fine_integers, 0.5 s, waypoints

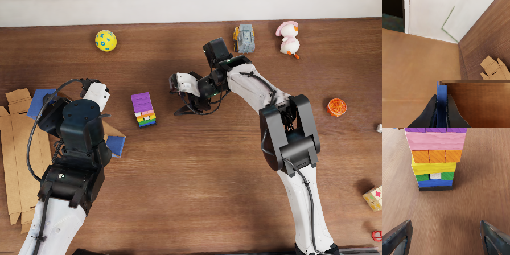R 447 59 43, -11 81 -57, 99 16 4, 67. L 336 304 298, 74 62 -26, -4 -34 -94, 8. Camera 33 30 896, 37 -1 -93, -3 -100 0
44734,5894,4334,-14700,-17769,-8161,6725,33622,30377,29784,-18059,5951,-7726,838

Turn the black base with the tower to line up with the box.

43125,9926,2447,-14299,-17426,-7846,6778,38272,30588,30605,-15110,7293,-7031,0
